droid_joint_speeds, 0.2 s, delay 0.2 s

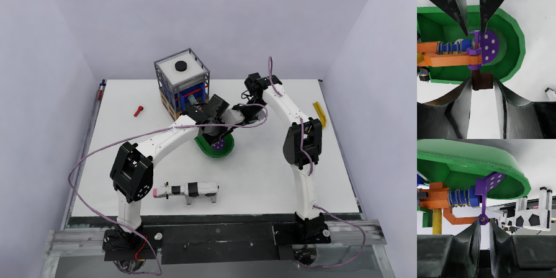R joints 18 133 124 -80 -32 76, 387 -57 143, -13 50 -86, -85 -50 -16, 12. L joints -43 110 96 -46 1 19, 342 6 146, 36 -36 -86, -85 -50 -15, 29. Camera -169 60 981, 52 -3 -86, -3 -100 2

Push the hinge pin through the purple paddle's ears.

[-0.11, -0.11, -0.16, 0.10, 0.09, -0.22, 0.83, -0.09, -0.07, -0.15, 0.17, -0.24, -0.04, 1.00]
